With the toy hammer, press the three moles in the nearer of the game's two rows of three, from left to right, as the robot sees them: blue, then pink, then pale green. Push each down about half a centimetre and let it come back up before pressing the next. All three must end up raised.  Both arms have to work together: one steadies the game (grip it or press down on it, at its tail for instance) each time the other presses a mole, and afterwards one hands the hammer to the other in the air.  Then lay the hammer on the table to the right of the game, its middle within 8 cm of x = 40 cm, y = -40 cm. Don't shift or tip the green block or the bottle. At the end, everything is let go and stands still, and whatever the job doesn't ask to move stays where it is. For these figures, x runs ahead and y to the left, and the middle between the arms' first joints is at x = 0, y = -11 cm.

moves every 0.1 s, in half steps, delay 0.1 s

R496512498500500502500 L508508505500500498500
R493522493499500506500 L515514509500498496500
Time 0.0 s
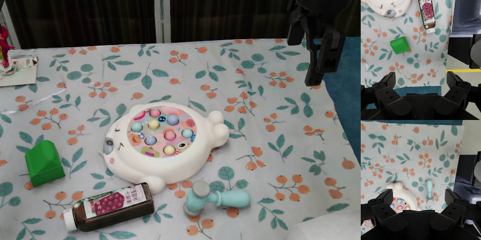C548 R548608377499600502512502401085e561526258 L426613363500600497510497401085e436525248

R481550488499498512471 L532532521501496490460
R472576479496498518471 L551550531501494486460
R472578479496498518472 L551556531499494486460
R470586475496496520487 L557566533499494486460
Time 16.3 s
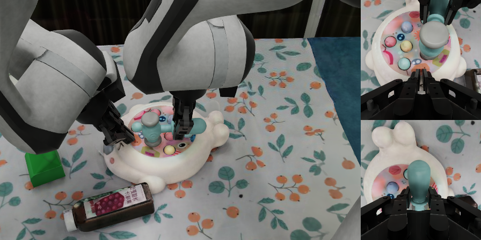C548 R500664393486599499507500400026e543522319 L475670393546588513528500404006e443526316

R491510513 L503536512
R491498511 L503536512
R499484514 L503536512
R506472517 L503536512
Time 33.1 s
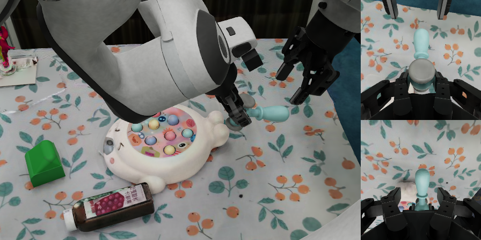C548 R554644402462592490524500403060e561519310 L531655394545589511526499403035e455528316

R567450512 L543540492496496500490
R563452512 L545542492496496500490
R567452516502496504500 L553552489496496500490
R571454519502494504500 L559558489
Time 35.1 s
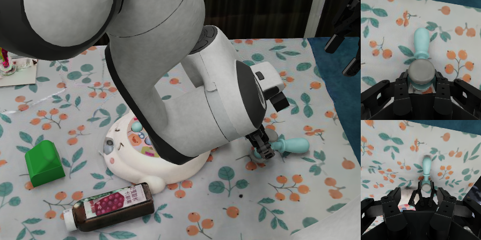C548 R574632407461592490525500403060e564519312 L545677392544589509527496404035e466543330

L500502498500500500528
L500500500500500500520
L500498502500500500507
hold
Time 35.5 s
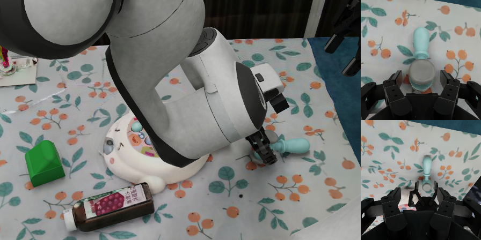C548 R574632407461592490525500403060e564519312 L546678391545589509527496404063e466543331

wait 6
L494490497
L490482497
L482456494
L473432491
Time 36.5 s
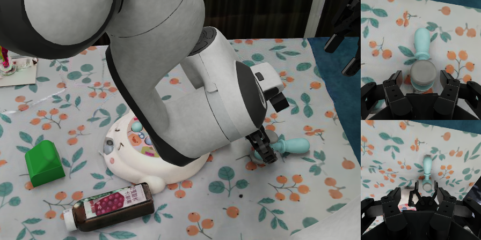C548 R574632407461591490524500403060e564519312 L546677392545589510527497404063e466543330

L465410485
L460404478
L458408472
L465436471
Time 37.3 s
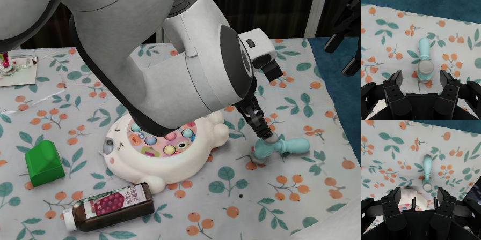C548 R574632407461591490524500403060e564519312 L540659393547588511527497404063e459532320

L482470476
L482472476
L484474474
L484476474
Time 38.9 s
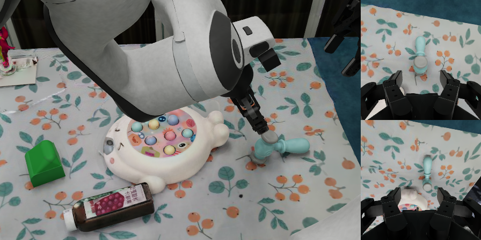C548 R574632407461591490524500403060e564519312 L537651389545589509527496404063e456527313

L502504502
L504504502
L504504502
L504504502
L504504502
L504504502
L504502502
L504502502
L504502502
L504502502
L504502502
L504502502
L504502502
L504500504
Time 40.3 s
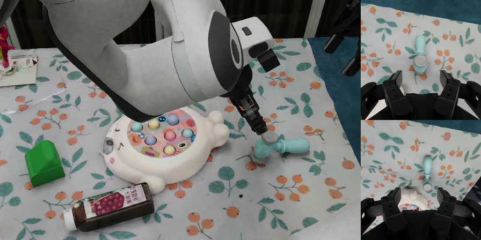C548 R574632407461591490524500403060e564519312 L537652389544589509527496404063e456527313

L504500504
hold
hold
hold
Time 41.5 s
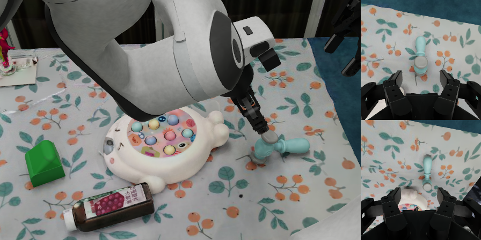C548 R574632407460591490524500403060e564519312 L537652390545589509527496404063e456527313

hold
hold
hold
hold
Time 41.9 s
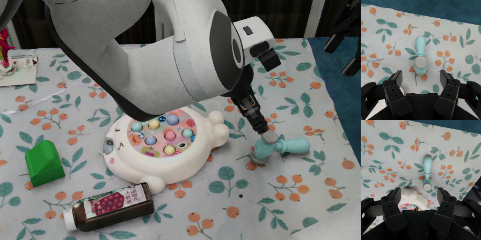C548 R574632407460591490524500403060e564519312 L537652390545589509527496404063e456527313

done
